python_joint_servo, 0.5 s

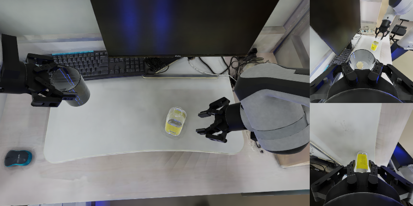R joints 1 -15 8 -166 78 144 3, 354 -179 167, 20 58 -79, -95 32 -1, 46. L joints -25 -18 28 -147 -54 127 70, 453 187 319, 18 -75 -64, -97 -23 0, 73. Camera 149 2 803, 41 -5 -91, -11 -99 1
right.servo_j([0.012, -0.259, 0.136, -2.892, 1.366, 2.511, 0.060])
right.gripper.move(0.046)
left.servo_j([-0.439, -0.314, 0.495, -2.557, -0.950, 2.213, 1.221])
left.gripper.move(0.073)

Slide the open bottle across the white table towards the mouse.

right.servo_j([0.036, 0.049, 0.151, -2.793, 1.681, 2.580, -0.287])
left.gripper.move(0.038)
